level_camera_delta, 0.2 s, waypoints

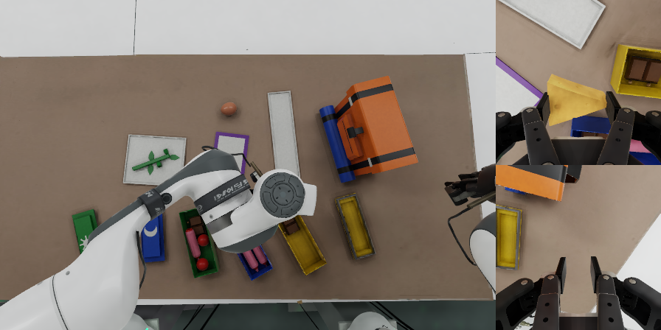R 463 607 35, 12 99 7, 87 -14 47, 32. L 49 750 10, 0 100 1, 58 1 -81, 61. Camera 870, -1 99 12, 100 1 0

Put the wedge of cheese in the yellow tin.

R500500499500499501501 L515500460500492500460
